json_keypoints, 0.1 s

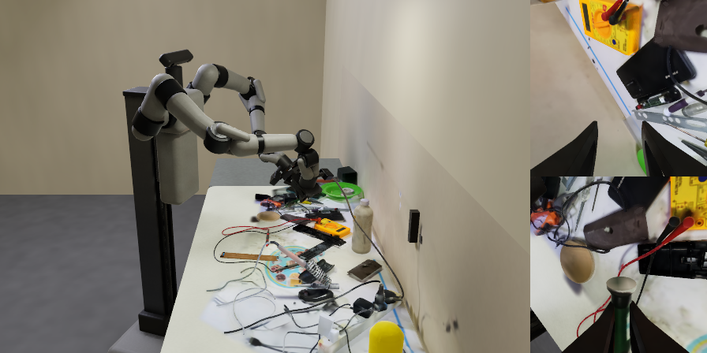R 464 29 133, -33 39 -86, 77 -42 -48, 11. L 433 162 134, 75 -6 -66, -61 32 -72, 35. Camera 938 -1578 827, -34 88 -34, 93 36 0
{"right": {"points": [502.7, -18.5, 235.7, 451.7, 35.1, 140.0, 475.4, 22.2, 125.1]}, "left": {"points": [343.0, 170.1, 213.2, 415.7, 171.1, 113.7, 449.6, 153.5, 153.8]}}

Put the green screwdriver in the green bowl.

{"right": {"points": [501.0, -13.6, 239.2, 453.1, 38.9, 141.9, 468.4, 30.6, 132.0]}, "left": {"points": [314.2, 118.0, 210.1, 396.5, 111.9, 118.6, 425.5, 93.9, 163.2]}}
